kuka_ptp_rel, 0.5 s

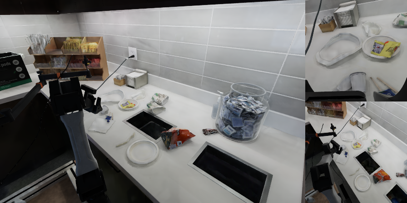R joints 73 120 78 9 46 36, 251 482 70, 85 36 -38, 32 -93 -18, 61. Camera -54 -352 575, 60 63 -49, 72 -69 -2

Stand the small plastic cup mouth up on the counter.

PTP_REL {A1 -0.01, A2 0.69, A3 -0.16, A4 -0.53, A5 0.23, A6 0.19}
GRIP(62.9)
